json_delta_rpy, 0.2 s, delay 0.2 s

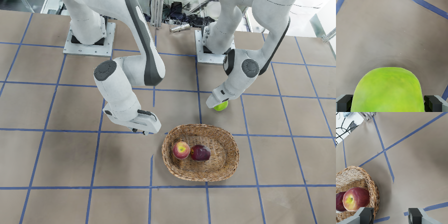R 599 -53 170, 33 33 -89, -32 -84 -43, 38. L 399 337 58, 0 0 -100, 46 -89 0, 76. Camera 809 -25 847, -40 11 -91, 0 99 12

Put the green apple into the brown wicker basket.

{"right": {"grip": 0.51}, "left": {"grip": 0.99}}
